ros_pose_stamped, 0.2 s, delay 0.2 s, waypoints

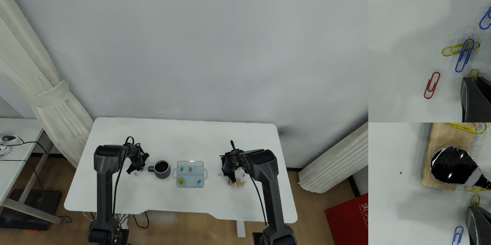R 349 -197 14, 0 0 -100, -94 -34 0, 0. L 367 287 13, 0 0 -100, 77 -64 0, 7. Camera -84 10 1135, 57 3 -82, 4 -100 -1
right_pose: {position: {x: 0.3488, y: -0.1971, z: 0.0139}, orientation: {x: 0.820, y: -0.573, z: -0.002, w: 0.001}}
right_gripper: {position: 0.0000}
left_pose: {position: {x: 0.3669, y: 0.2873, z: 0.0126}, orientation: {x: 0.905, y: 0.425, z: -0.002, w: 0.000}}
left_gripper: {position: 0.0069}

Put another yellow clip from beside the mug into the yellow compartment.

right_pose: {position: {x: 0.3477, y: -0.2000, z: 0.0163}, orientation: {x: 0.823, y: -0.569, z: 0.001, w: 0.001}}
left_pose: {position: {x: 0.3628, y: 0.2883, z: 0.0360}, orientation: {x: 0.908, y: 0.418, z: -0.009, w: -0.008}}
left_gripper: {position: 0.0000}
